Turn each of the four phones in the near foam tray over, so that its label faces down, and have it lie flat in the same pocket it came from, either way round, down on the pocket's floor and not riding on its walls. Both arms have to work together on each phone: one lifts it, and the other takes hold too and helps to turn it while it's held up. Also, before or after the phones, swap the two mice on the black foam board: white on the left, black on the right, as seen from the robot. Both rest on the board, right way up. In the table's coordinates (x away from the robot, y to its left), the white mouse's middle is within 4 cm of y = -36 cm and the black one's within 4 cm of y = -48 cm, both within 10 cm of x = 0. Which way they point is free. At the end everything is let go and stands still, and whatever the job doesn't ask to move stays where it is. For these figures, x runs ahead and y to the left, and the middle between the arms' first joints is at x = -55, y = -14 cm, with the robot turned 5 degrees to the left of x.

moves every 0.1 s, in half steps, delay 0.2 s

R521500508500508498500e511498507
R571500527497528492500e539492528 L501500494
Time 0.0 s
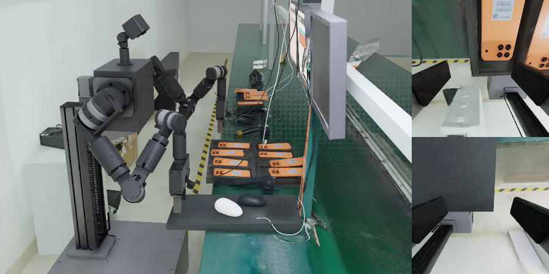C520 R474690596498600501488501401086e439661572 L517688797499600498490498401086e476659820

R627496545492550483500e570482553 L501502494
R664486551487562473500e586470571 L502502496
R668470549482560466500e584460576
R643460539482548466500e567458567 L500500496
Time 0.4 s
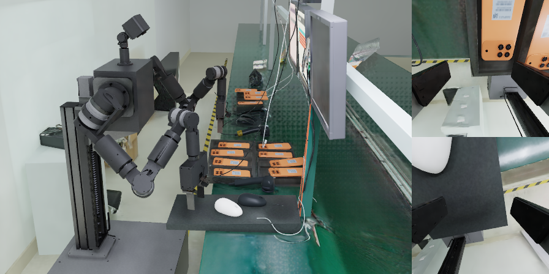C520 R498689603509599493454498411086e449657580 L517688797499600498490498401086e476659820

R591468523489528475500e541470544
R537486510497510490500e516488518
R506498503
hold
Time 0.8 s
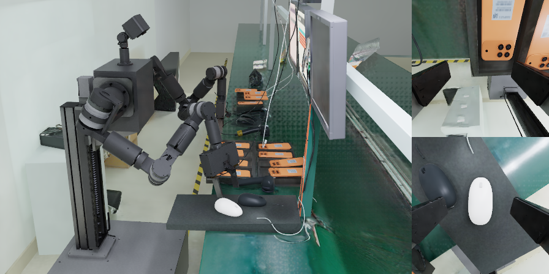C520 R519683608524595481434502425086e459651590 L517688797499600498490498401086e476659820

hold
hold
R498512500
R498524500
R500530498
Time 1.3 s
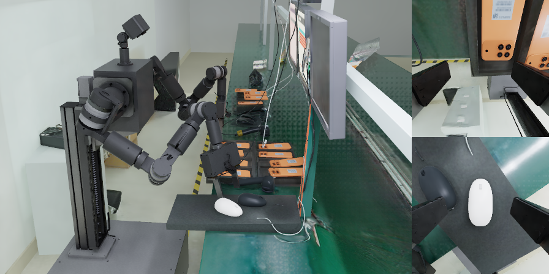C520 R519683608523595481434502425086e459652590 L517688797499600498490498401086e476659820

R500530498
R498528500
R498522500
R500520500
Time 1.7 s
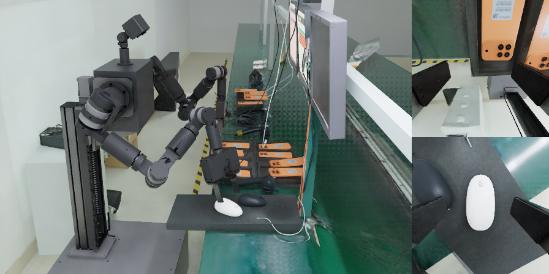C520 R519689608524595482434502425086e457654589 L517688797499600498490498401086e476659820

R500522500
R498522500
R500520500
R500518500
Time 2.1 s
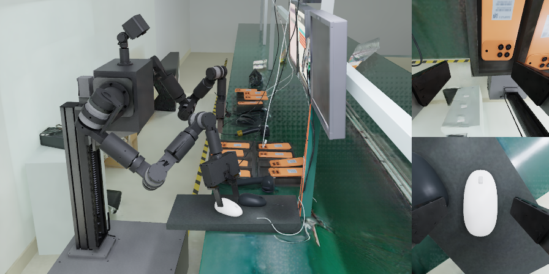C520 R518693608524595482434502425086e455656589 L517688797499600498490498401086e476659820

R500516500
R500514500
R498512500
R498510500
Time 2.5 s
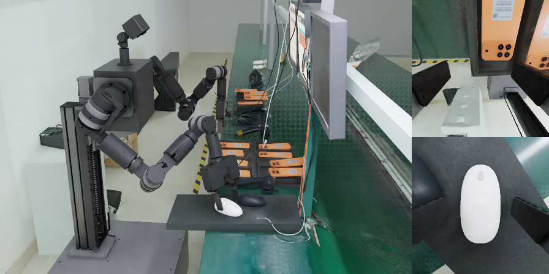C520 R519697608524595482434502425086e454657589 L517688797499600498490498401086e476659820

R500508500
R500508500
R500510500
R500506500
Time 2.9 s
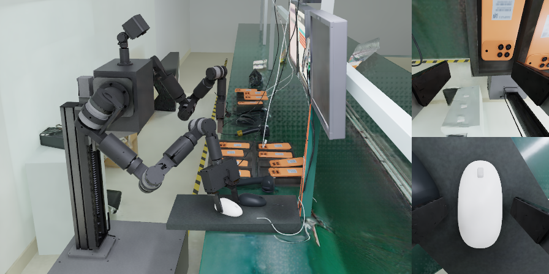C520 R519699608524595482434502425086e453658588 L517688797499600498490498401086e476659820

R500502500500502500462
R500500500500502500462
R500500500500500500484
R500500500500500500491
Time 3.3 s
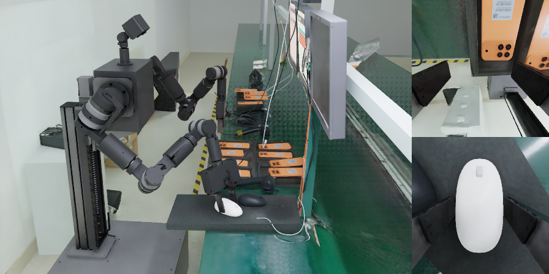C520 R519699608523595481434502425058e452658588 L517688797499600498490498401086e476659820

R498502500500500500491
R500500500500500500491
R500494500
R500488500
R500484500
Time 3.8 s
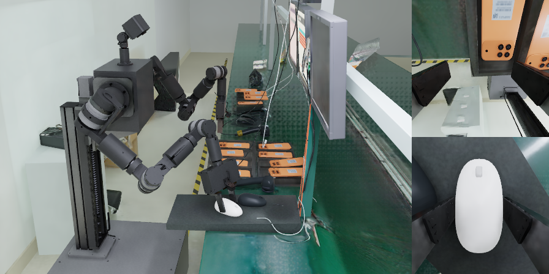C520 R519699608524595481434502425058e453658588 L517688797499600498490498401086e476659820

R500480500
R500488500
R500496500
hold
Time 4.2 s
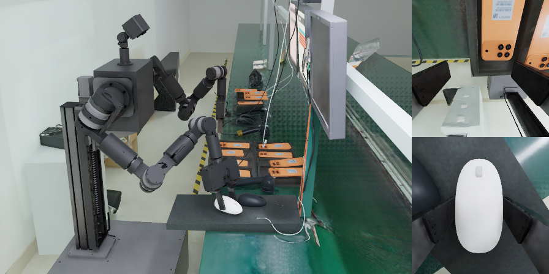C520 R519696608523595481434501425058e453658589 L517688797499600498490498401086e476659820

hold
R481500506e490510501
R433502517498498500490e468532505
R398504521e450546507
R413502515e456538507
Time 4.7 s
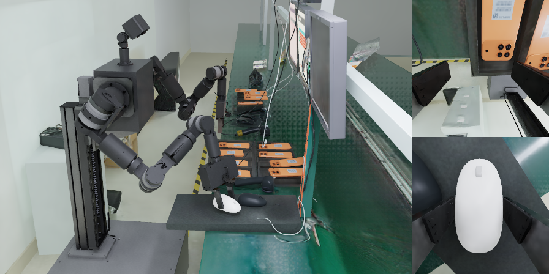C520 R512696609524595481434501425058e451660589 L517688797499600498490498401086e476659820

R464500504e480516504
R494500501
hold
hold
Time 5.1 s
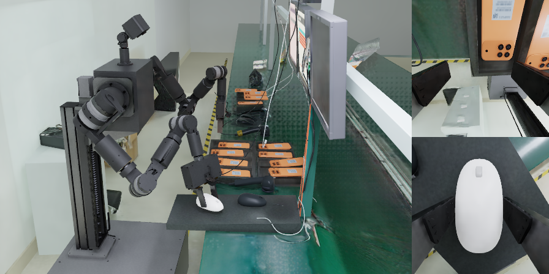C520 R501696611523595480434501425058e445665590 L517688797499600498490498401086e476659820

hold
R500510500
R500520500
R498518500
R498514500
R500508500502500500529
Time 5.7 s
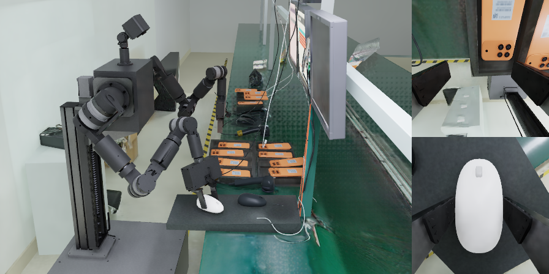C520 R501699612523595481434501425058e444666590 L517688797499600498490498401086e476659820

R500502500502500500529
R500500500500500500511
hold
hold
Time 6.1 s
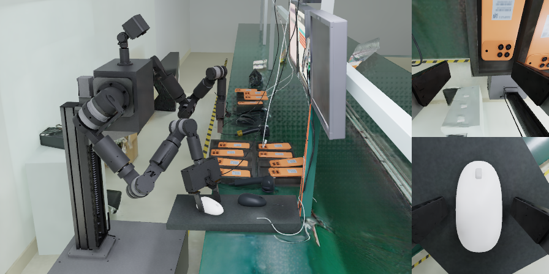C520 R501700612524595481434501425086e444666590 L517688797499600498490498401086e476659820

hold
R500488500
R500476500
R500472500
R500472500
R502470500
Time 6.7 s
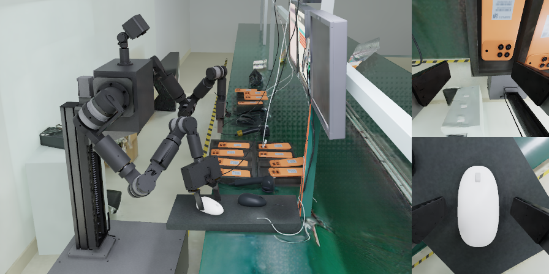C520 R501696611524595481434501425086e446665590 L517688797499600498490498401086e476659820

R502470500
R500472500
R500474500
R500484502
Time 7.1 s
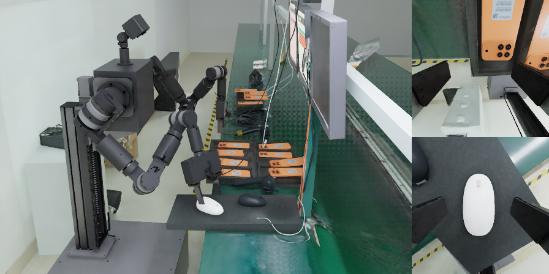C520 R501690611524595481434501425086e449663591 L517688797499600498490498401086e476659820

R500496502
hold
hold
R506500503500498500500e504496500
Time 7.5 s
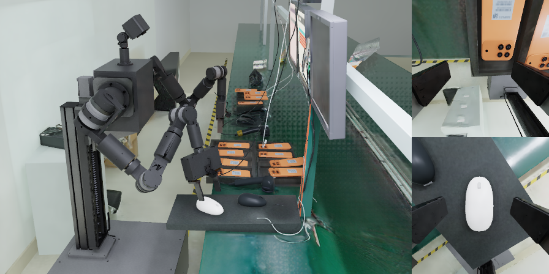C520 R502688611524595481434501425086e451661592 L517688797499600498490498401086e476659820

R525502511500490502500e512490501
R548502521498480502500e523480506
R567502527498474502500e533470507
R582502532500472504500e539462508
R590500531500470502500e541456510
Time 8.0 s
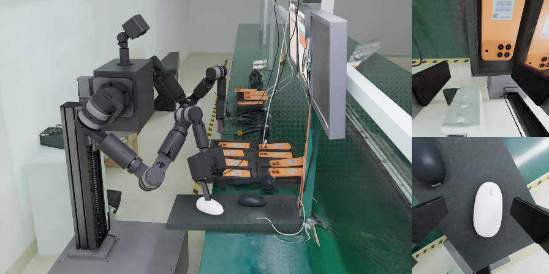C520 R511689615524596483445499417086e455658593 L517688797499600498490498401086e476659820

R593496526500470500500e539452510
R591494521500472498500e537450510
R584490515500476498500e533454511
R571488509500482498500e527460509
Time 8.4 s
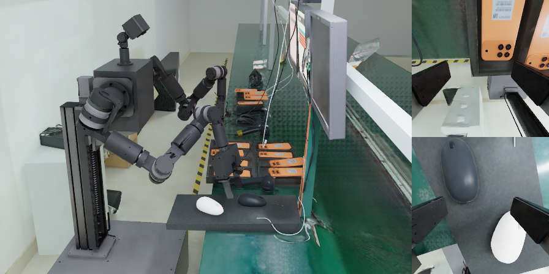C520 R530689621526596489465499406086e462649595 L517688797499600498490498401086e476659820

R555488504500486496500e519468506
R532492501500492496500e510482501
R512496501e504494502
hold
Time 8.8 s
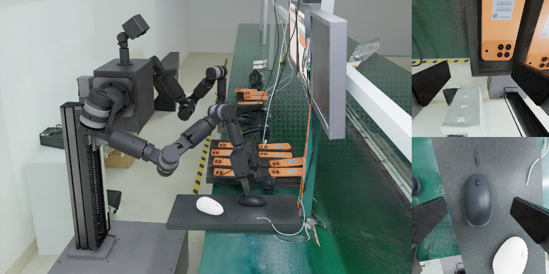C520 R541687622529595491475499403086e467642596 L517688797499600498490498401086e476659820

hold
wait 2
R500512500
R500524502
R500520502
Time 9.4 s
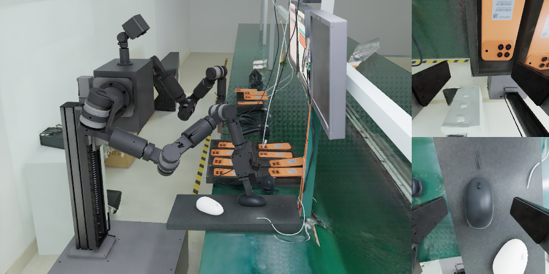C520 R542687622530595492475499403086e467642596 L517688797499600498490498401086e476659820

R500518500
R500522500
R500522500e492520515
R500520500e492520517
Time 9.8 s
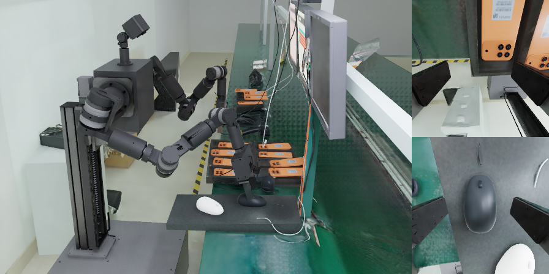C520 R542692622529595492476499403086e466644597 L517688797499600498490498401086e476659820

R498518502
R498516500
R500514500
R500514500
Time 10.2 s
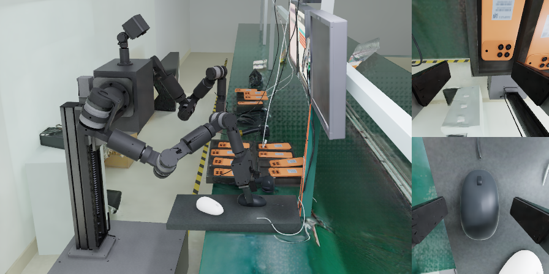C520 R542695622529595492475499403086e464647598 L517688797499600498490498401086e476659820

R500508500
R500508500
R500510500e495510513
R500508502e495510513
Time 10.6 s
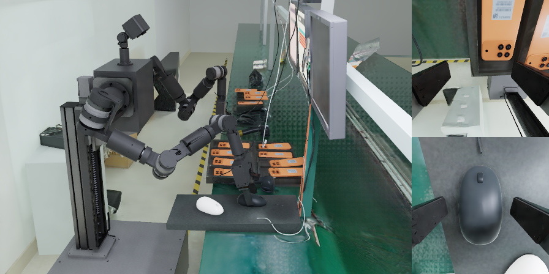C520 R542697622529595492475499403086e464648599 L517688797499600498490498401086e476659820

R498506504
R500502500500500500465
R500500500500500500465
R500500500500500500487
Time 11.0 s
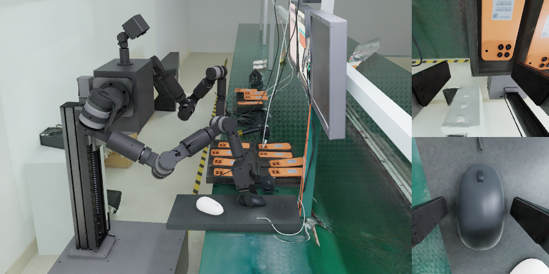C520 R542699622530595491476499403065e463649600 L517688797499600498490498401086e476659820

R500500500500500500491
R500500500500500500491
R500500500500500500491
R500494500
R500488500
R500484500
R500480500
